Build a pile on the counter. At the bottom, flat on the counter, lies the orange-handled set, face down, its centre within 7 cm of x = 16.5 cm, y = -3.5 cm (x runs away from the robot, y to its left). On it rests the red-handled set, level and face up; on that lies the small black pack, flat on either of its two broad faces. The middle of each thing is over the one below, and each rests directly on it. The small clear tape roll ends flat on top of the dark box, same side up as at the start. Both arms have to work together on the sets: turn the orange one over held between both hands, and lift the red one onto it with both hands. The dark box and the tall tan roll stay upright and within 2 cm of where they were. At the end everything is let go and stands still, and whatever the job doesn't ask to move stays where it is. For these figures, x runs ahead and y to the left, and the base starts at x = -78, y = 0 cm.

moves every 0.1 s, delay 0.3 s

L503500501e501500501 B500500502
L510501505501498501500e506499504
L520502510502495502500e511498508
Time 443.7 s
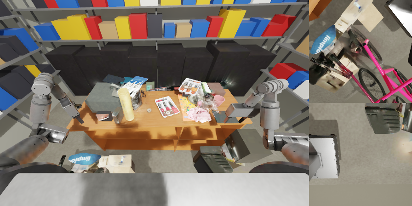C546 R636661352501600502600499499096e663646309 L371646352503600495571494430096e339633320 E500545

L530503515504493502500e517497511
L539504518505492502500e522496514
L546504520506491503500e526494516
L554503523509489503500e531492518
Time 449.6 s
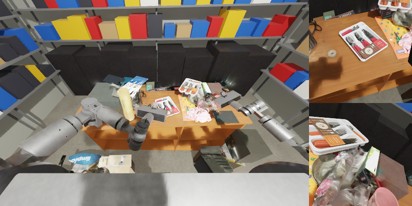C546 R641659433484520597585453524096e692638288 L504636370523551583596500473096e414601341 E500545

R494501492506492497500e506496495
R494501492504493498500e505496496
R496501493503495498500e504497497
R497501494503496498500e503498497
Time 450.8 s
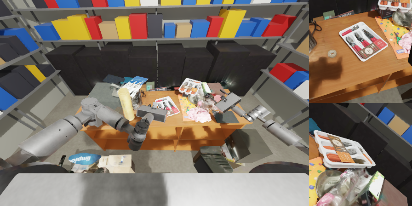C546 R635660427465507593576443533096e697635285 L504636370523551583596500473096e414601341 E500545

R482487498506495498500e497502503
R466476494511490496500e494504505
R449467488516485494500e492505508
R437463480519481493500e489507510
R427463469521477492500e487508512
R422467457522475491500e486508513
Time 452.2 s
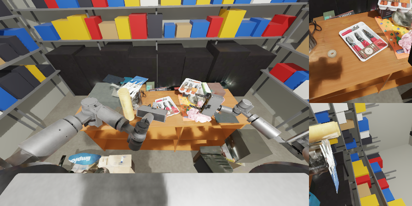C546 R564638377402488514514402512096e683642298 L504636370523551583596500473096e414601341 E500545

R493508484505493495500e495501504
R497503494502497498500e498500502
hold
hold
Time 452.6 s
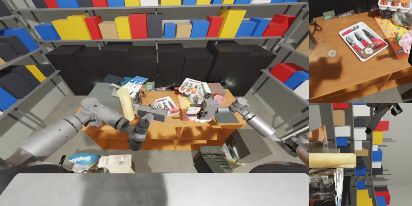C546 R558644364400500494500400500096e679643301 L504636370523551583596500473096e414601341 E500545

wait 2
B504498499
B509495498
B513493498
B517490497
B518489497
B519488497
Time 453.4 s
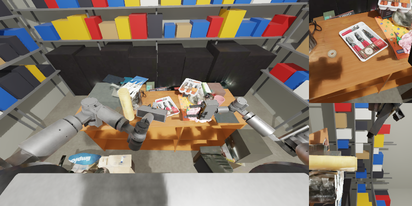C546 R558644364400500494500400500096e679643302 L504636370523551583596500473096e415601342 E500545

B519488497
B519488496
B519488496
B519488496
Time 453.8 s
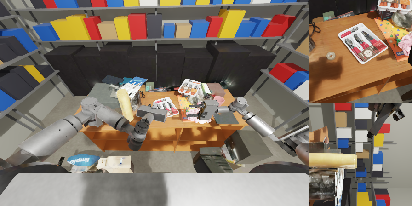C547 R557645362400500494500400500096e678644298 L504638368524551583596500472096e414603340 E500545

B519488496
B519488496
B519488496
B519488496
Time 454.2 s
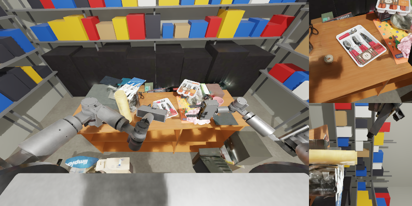C547 R554645366400500495500400500096e674644302 L501638373524551583596500472096e410603345 E500545

B519488497
B519488497
B520488496
B520488496
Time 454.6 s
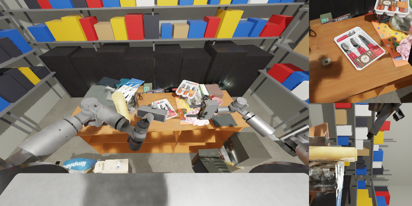C547 R554645364400500494500400500096e675643302 L501637370523551583596500473096e411602342 E500545

B520488496
B519488496
B519488496
B519488496
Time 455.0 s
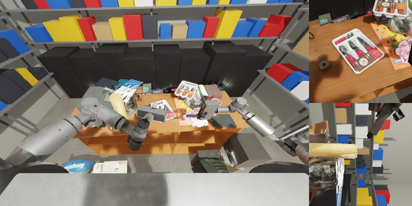C546 R557644368400500494500400500096e677643305 L503637374524551583596500472096e413602346 E500545

B519488496
B519488496
B519488497
B519488497
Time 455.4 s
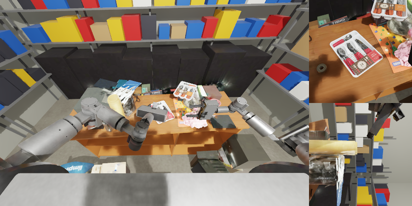C546 R557643368400500494500400500096e678642305 L504636374524551583596500472096e414601346 E500545

B519488496
B519488496
B519488496
B520488496
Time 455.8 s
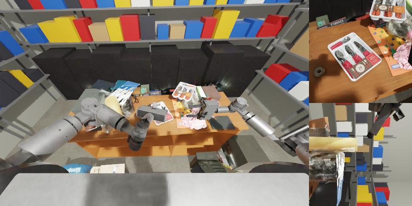C546 R554643368400500494500400500096e675641304 L501635374524551583596500472096e411600346 E500545

B520488496
B520488496
B520488497
B519488497
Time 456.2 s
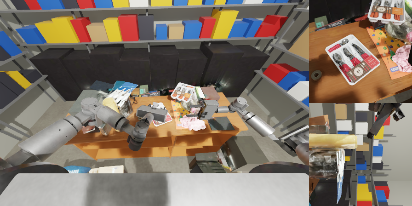C546 R557642367400500494500400500096e678641304 L504634374524551583596500472096e414599345 E500545

B519488496
B519488496
B519488496
B519488496
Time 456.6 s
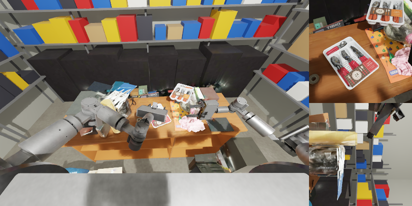C546 R556646368400500494500400500096e677645305 L503638374523551583596500473096e413603346 E500545

B519488496
B519488496
B519489496
B519489497
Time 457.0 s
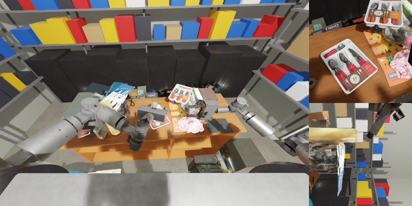C546 R557646367400500494500400500096e678645304 L503638373523551583596500473096e414603344 E500545

B519489496
B520488496
B520488496
B520488496
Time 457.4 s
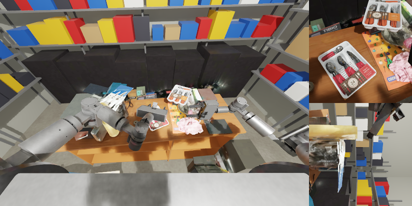C547 R555646370400500494500400500096e676644307 L501638376523551583596500473096e411603347 E500545

B520488496
B519488497
B519488497
B519488496
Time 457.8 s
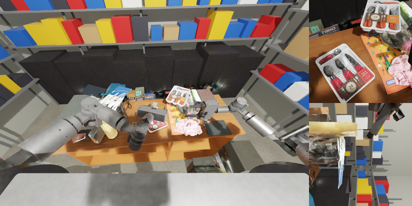C546 R558643369400500494500400500096e679641305 L505635375524551583596500472096e415600347 E500545

B519488496
B519488496
B519488496
B519488496
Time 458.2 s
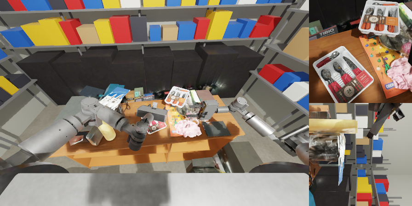C547 R557645366400500495500400500096e677644302 L503638373524551583596500472096e413603345 E500545

B519488496
B520488496
B520488497
B520488497
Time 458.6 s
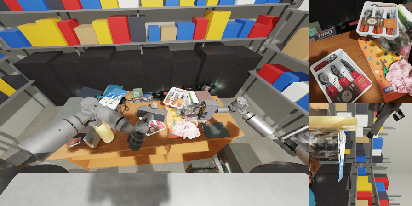C546 R556644367400500495500400500096e676643303 L503637374524551583596500472096e413602346 E500545

B520488496
B519488496
B519488496
B519488496
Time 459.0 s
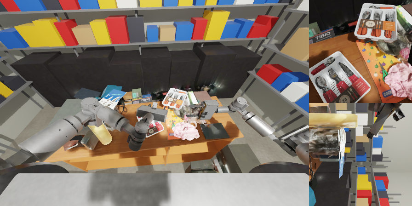C546 R555641366400500494500400500096e676640304 L502634372523551583596500473096e412599343 E500545

B519489496
B519489496
B519488496
B519488497
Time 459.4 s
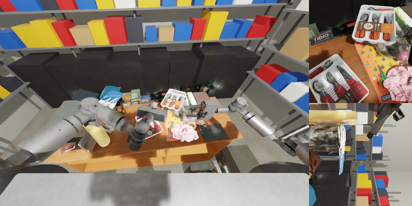C546 R558646368400500494500400500096e679645306 L504639374523551583596500473096e415604345 E500545

B520488497
B520488496
B520488496
B520488496
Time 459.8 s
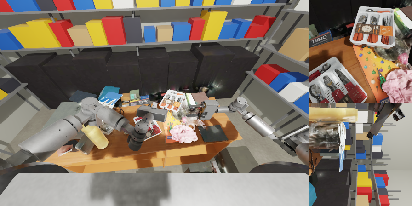C546 R556645367400500494500400500096e677643304 L503637374524551583596500472096e413602345 E500545

B519488496
B519488496
B519488497
B519488496
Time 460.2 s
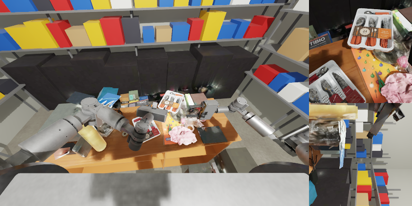C546 R558644367400500494500400500096e678643303 L504637373524551583596500472096e414602345 E500545

B519488496
B520489496
B520489496
B520489496
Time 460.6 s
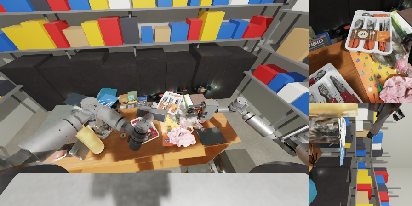C547 R560647363400500495500400500096e680645299 L507639370524551583596500472096e417604342 E500545

B519488496
B519488497
B519488497
B519488496
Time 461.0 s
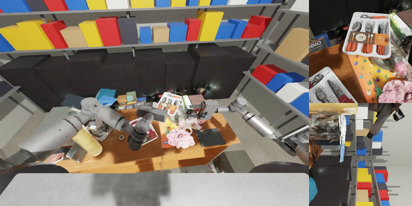C546 R558643367400500495500400500096e678641303 L505635374524551583596500472096e414600346 E500545

B519488496
B520488496
B520488496
B520488496
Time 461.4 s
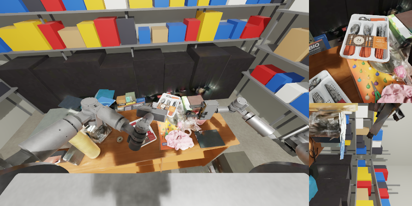C546 R557645368400500494500400500096e677643305 L503637374524551583596500472096e413602346 E500545

B520488497
B519488497
B519489496
B519489496
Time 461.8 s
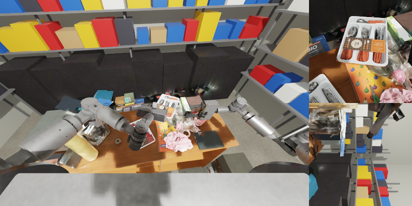C546 R554649366400500494500400500096e676648303 L501642372523551583596500473096e411607343 E500545

B519489496
B519488496
B520488496
B520488496
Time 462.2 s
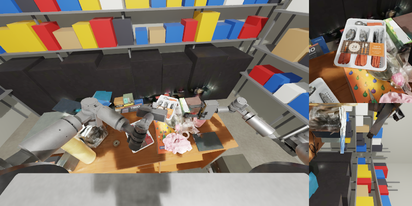C546 R554650367400500494500400500096e675648304 L501642373523551583596500473096e411607344 E500545

B520488496
B520488497
B519488497
B519488496
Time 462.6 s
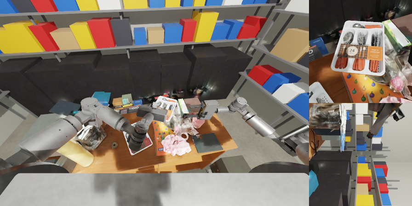C547 R556648365400500494500400500096e677647302 L503641371523551583596500473096e413606342 E500545

B519488496
B519489496
B520489496
B520489496
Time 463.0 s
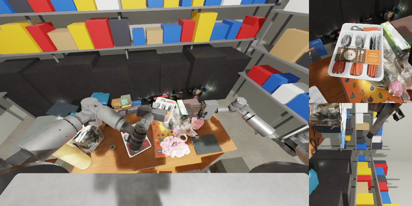C546 R559647367400500494500400500096e680645304 L506639374524551583596500472096e416604346 E500545

B520488497
B520488497
B515490497
B511493498
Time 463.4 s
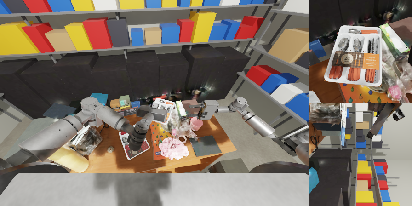C546 R555643367400500495500400500096e676642304 L502635374524551583596500472096e412600346 E500545

B506496499
hold
hold
hold
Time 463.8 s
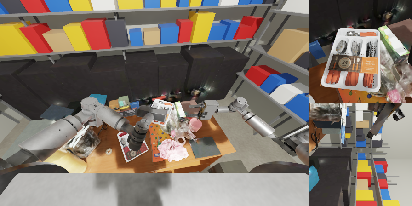C546 R554645364400500493500400500096e676643302 L501637370523551583596500473096e411602340 E500545

L500503500e500500500
L501510501502502504500e501501499
L501520502506504509500e504503497
L500530502508506513500e507504496
L499538502510507517500e508505495
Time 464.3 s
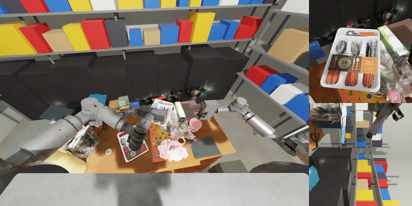C546 R554645364400500493500400500096e676643302 L501639370523550584596503472096e412602340 E500545

L498544503512509519500e510506494
L496549503514511522500e510507493
L492551505515512524500e511509492
L491552504516514525500e511510492
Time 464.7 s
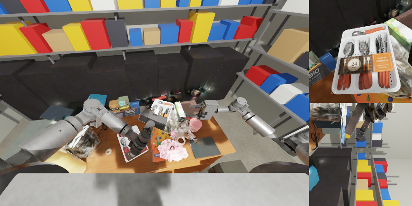C546 R554645364400500493500400500096e676643302 L501652371521543588590526465096e414604338 E500545

L488551505517515527500e511511491
L486549505516516527500e510511491
L485547505516516526500e509511491
L484543505516516526500e508512491
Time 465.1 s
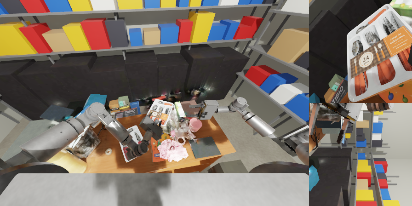C546 R554645364400500493500400500096e676643302 L497677373526529592560570461096e419609334 E500545

L484539504514515524500e506511492
L484534504512514521500e505510493
L485529503511513519500e505508494
L487523503509511516500e504507495
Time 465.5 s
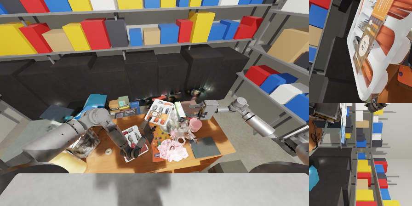C546 R554645364400500493500400500096e676643302 L491694375537521590524592468096e422613331 E500545

L491516502507508512500e502505496
L495508502504504506500e501503498
L498503500e501501499
hold
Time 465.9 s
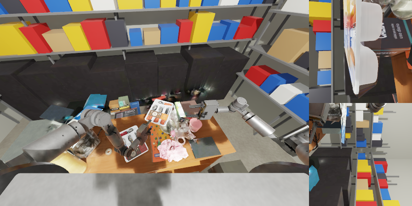C546 R554645364400500493500400500096e676643302 L485706376549519585492598482096e424616329 E500545

hold
hold
hold
L502501502e500501499
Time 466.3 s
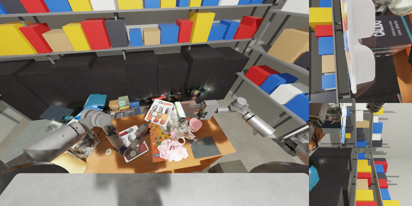C546 R554645364400500493500400500096e676643302 L485707377549519585491598484096e424618328 E500545

L505503506501500499500e500506496
L508505511503500498500e499513492
L511507515504500498500e498518489
L512507517504500497500e497521487
L512506519505500497500e496524484
L510503518505500497500e496524483
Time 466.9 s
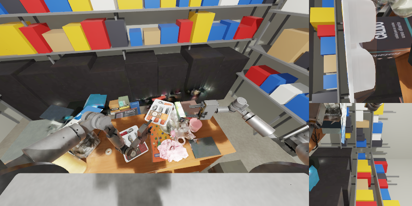C546 R554645364400500493500400500096e676643302 L488709381550515586493599487096e424622325 E500545

L509501517505500497500e496523482
L507500515505500498500e496522482
L506499512504500498500e496519484
L504498509503500498500e497514487
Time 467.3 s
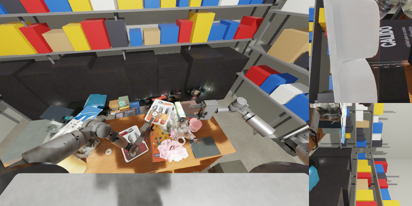C546 R554645364400500493500400500096e676643302 L493710389550507586497600494096e423631319 E500545

L501498504e498508493
Le499503497
hold
hold
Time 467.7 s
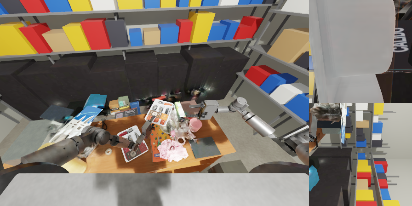C546 R554645364400500493500400500096e676643302 L495709394550501586500600499096e421638314 E500545

hold
hold
L500500500501500500460
L500500500501500500460
L500500500500500500460
